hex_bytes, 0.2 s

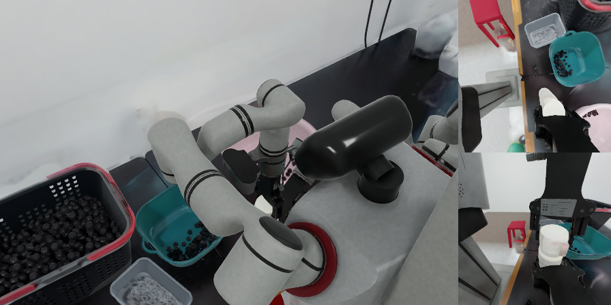R 95 969 647, -60 53 -60, -71 0 71, 60. L 89 886 641, 1 100 1, -48 0 88, 57. Camera 1074, 0 74 67, 100 0 0

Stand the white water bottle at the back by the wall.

80080080080080080054380080182C80080080052D
